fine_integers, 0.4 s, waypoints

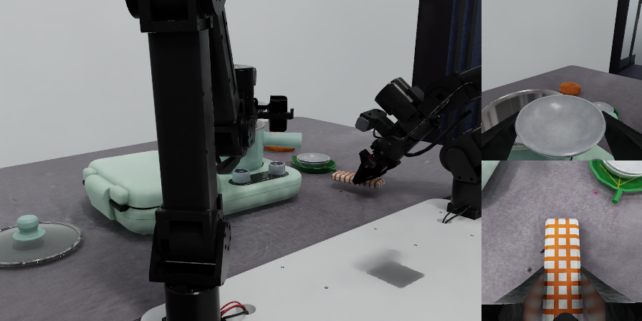R 204 -254 31, 62 15 -77, 25 -97 1, 33. L 284 -10 193, 70 -72 -2, -72 -70 0, 77. Camera -440 593 361, 75 -61 -27, -63 -78 0
20449,-25390,3078,-28627,-3607,-10303,3345,28429,-999,19263,17653,-7462,17387,7749

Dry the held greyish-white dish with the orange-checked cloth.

20648,-25473,1809,-28541,-3625,-10463,2141,28386,-1053,19305,17619,-7460,17394,6514
